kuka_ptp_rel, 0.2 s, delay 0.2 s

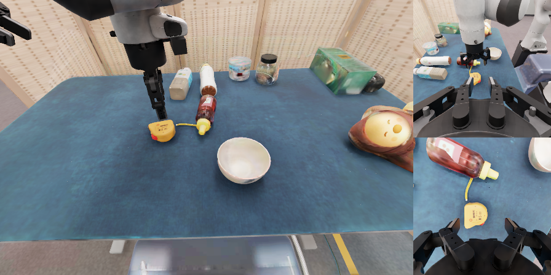R joints 21 26 22 -114 -13 135 75, 445 149 112, -4 -2 -100, -94 -34 5, 85. L joints -3 1 43 -127 -42 87 95, 405 369 293, 5 -82 -57, -100 -7 2, 30. Camera 105 -5 357, 69 8 -72, 9 -100 -3

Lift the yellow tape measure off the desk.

R: PTP_REL {A1 0.35, A2 0.75, A3 -0.24, A4 0.36, A5 -0.34, A6 0.41, A7 0.22}
